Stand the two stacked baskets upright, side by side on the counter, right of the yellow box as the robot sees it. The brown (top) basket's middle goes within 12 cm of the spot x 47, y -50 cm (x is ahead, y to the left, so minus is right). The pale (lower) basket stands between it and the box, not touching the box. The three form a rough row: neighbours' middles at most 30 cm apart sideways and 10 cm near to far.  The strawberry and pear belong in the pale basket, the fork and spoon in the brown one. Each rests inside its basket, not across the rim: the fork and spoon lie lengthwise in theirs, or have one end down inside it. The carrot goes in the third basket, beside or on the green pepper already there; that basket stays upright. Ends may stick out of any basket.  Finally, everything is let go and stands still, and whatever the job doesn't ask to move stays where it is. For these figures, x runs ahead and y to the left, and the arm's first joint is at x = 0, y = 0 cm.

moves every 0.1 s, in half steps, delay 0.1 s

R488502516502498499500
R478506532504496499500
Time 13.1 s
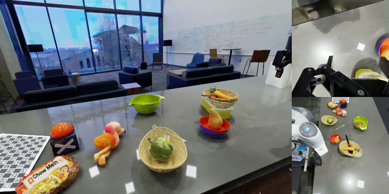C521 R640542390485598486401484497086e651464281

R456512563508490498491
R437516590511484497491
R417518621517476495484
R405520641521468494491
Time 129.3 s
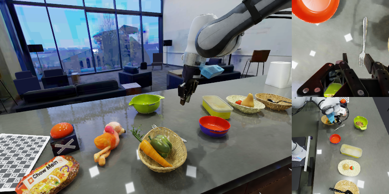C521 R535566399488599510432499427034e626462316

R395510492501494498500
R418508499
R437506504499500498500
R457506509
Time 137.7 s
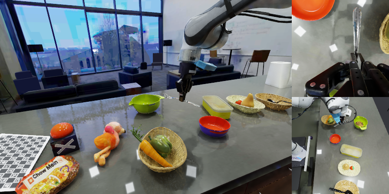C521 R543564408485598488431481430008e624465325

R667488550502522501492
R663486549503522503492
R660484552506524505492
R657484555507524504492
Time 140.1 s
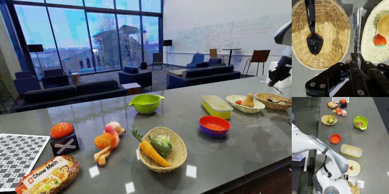C521 R689569460479595521402480491008e649472345

R550504550
R530500537
R515498529
R506496521
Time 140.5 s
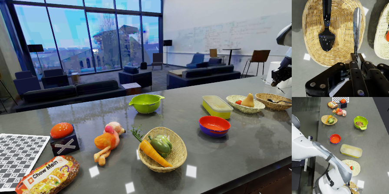C521 R695570464479596521402481492008e651475350

R503494518
R505494515
R505494515
R505496515
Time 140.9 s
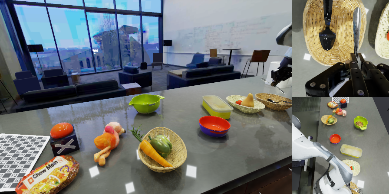C521 R694570465479596521402481492008e651476351

R504496513
R504496513
R504496513
R504496513
R504496513
R505496515
R504496513
R503498510
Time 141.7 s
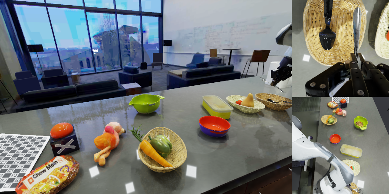C521 R695570466479596520402480491008e651477352

R502496506
R501496504
R501494502
R501494502
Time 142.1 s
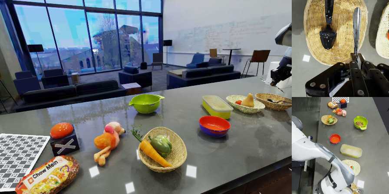C521 R695570466479596519402480491008e651478353

R499496502
R499496502
R499496502
R499496502
R499494502
R499496502
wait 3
R498518501
R498538501
R496568501
R496590501502498499493
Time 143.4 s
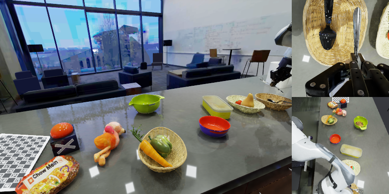C521 R695573466478596518402479492008e651479355

R496598501
R498596501
R498588501
R500580500
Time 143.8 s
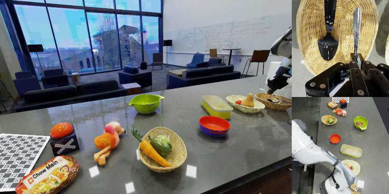C521 R694587467478596517403479491008e651483359

R501564498505500496493
R501550498505500496492
R501528498
R501512498
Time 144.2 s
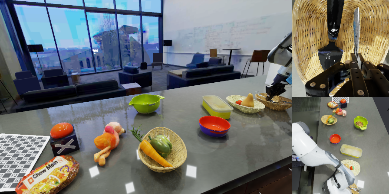C521 R694596467479596518402480491008e652486362

R499506496506500498518
R499506496506500498518
R498504494504500499518
R496502495502500499509
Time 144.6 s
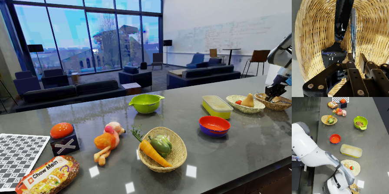C521 R695597467479596519402480491026e652486362

R496500495
R496500495
R498500494
R498500494
R498500494
R498498494
R496496495
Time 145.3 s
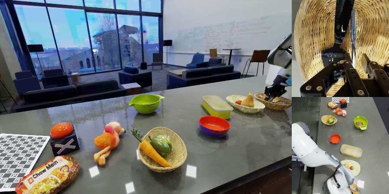C521 R695597467479596519402480492026e652486362

R496494495
R497492497
R497492497
R499494496
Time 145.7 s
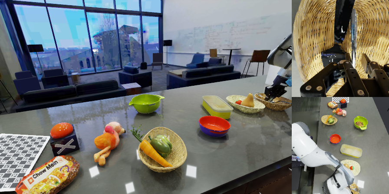C521 R694597467479596519402480491026e652486362

R499496496
R499496496
R499496496
R499496496
R499496496
hold
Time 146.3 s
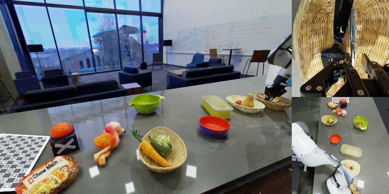C521 R694597467479596520402480491026e652485361

hold
hold
hold
hold
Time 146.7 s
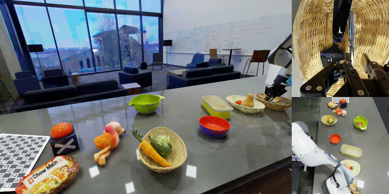C521 R694596467479596520402480491026e652484360

R502486499
R502470499
R502438499
R501414498
R500386494496500501524
R500368492494502502524
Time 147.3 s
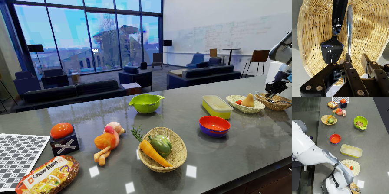C521 R694586467479595522402481489029e652481357

R500368494494504502540
R501378496494504502531
R501402496492504500534
R501422496492504500525
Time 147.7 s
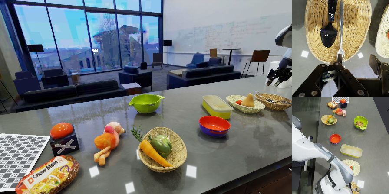C521 R694567467478595523403481488065e651476351

R501446498490506501521
R502462499489506499512
R504480499489506499500
R502490499491504498500
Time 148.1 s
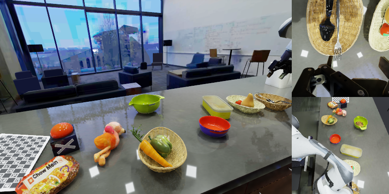C521 R694559467478595523403481488086e651475349

R502496499491504498500
R502498499491504498500
R502498499492504500500
R502498499492504500500
R502498499492504500500
R502498499492504500500
R502498499492504500500
R502498501493504498500
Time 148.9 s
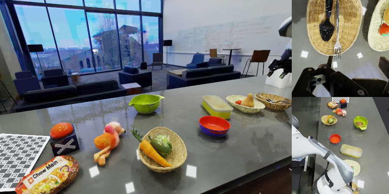C521 R694559466478595522403480489086e651475349

R504502505495504497500
R502504508
R502506506
R502506506
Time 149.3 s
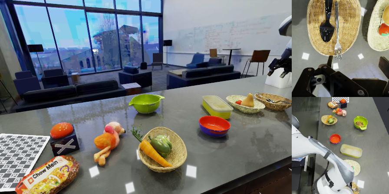C521 R694558466478595521402480491086e651475349

R501506504
R501506504
R501506504
R501506504
R501506504
R501504504
R501502504
hold
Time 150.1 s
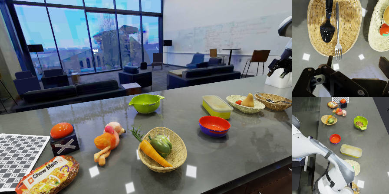C521 R694559466479596520402481491086e651475350

hold
hold
hold
hold
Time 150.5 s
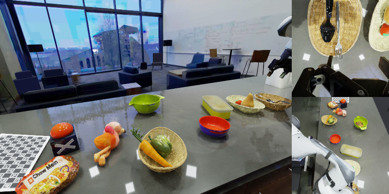C521 R694559467479596520402481491086e651475350

hold
hold
hold
hold
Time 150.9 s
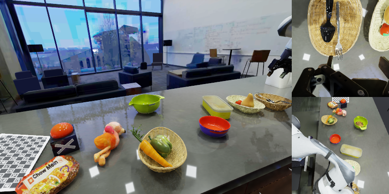C521 R694559467479596520402481491086e651475350

hold
hold
hold
hold
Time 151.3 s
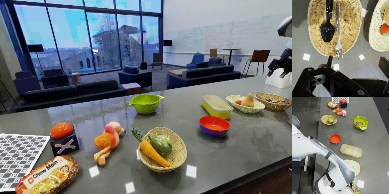C521 R694559467479596520402481491086e651475350

hold
hold
hold
hold
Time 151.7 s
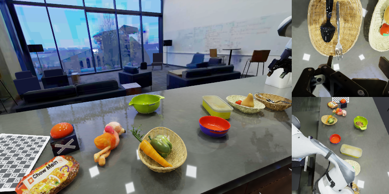C521 R694559467479596520402481491086e651475350

done
